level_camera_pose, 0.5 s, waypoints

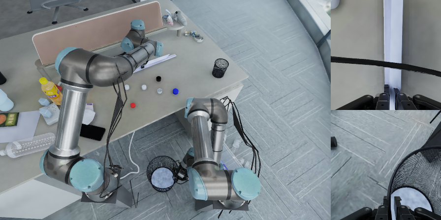R 110 1445 287, -33 86 -39, -86 -10 51, 13. L -142 936 936, 0 100 -1, -48 1 88, 10. Camera 1708, 2 85 53, 100 -2 0
R527861322467586461414490551013 L465734484500600499452501588010

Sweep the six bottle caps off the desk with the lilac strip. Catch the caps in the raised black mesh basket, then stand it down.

R528857322467586462414490550000 L463733481500600500452500588000
